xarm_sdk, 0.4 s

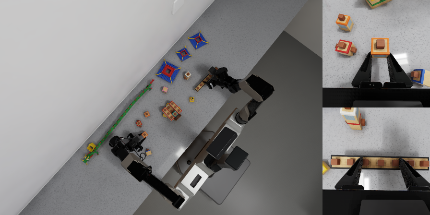R 337 -376 70, 64 -2 -76, -4 -100 -1, 77. L 401 208 54, -12 -81 -57, -99 15 -1, 31. Camera 294 142 1303, 11 -12 -99, -75 -67 0
right.set_servo_cartesian([336.7, -376.0, 69.7, -179.6, -40.2, -2.7])
right.set_gripper_position(655)
left.set_servo_cartesian([401.3, 207.9, 54.4, -179.4, -55.2, -99.0])
left.set_gripper_position(264)

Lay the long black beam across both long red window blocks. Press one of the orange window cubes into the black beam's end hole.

right.set_servo_cartesian([335.0, -320.9, 114.7, -179.2, -42.3, 12.0])
right.set_gripper_position(306)
left.set_servo_cartesian([399.3, 144.7, 89.2, -179.2, -55.3, -96.6])
left.set_gripper_position(0)
